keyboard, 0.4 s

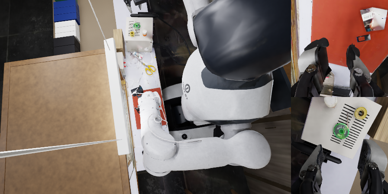R -62 796 737, 15 92 -36, -92 0 -38, 57. L -9 1002 178, -12 99 6, 91 9 40, 25. Camera 1094, 0 97 24, 100 0 0

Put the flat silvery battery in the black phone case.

R> x1 L> d45 f15 w34 k3 q13 l6 x1
